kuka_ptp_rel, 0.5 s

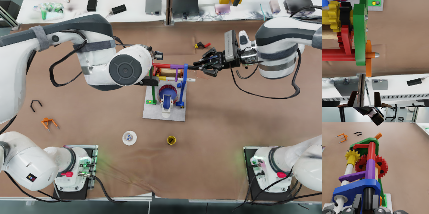R joints 37 -16 -2 -144 87 139 -119, 391 -116 322, 9 87 -48, 100 -9 3, 16. L joints -35 -12 -18 -130 46 142 100, 425 94 375, 68 -6 -73, 8 100 0, 22. Camera -10 28 930, 33 2 -94, 0 -100 -3

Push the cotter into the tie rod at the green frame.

R: GRIP(0.3)
L: PTP_REL {A1 -0.69, A2 -1.54, A3 0.05, A4 0.22, A5 -1.85, A6 -1.45, A7 1.59}
L: GRIP(21.1)
